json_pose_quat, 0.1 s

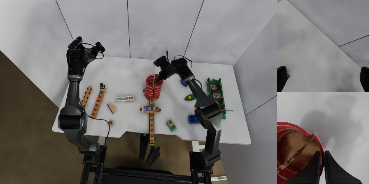R 433 -49 174, 30 28 -91, 71 -70 2, 4. L 434 321 329, 69 -2 -73, 48 -74 47, 99. Camera -149 49 993, 49 3 -87, 7 -100 1
{"right": {"position": [0.433, -0.049, 0.174], "rotation": [0.073, -0.900, -0.381, -0.198], "gripper": 0.004}, "left": {"position": [0.434, 0.321, 0.329], "rotation": [0.141, 0.868, 0.330, 0.342], "gripper": 0.099}}

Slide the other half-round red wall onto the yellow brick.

{"right": {"position": [0.434, -0.068, 0.179], "rotation": [0.072, -0.898, -0.386, -0.197], "gripper": 0.000}, "left": {"position": [0.434, 0.320, 0.329], "gripper": 0.100}}
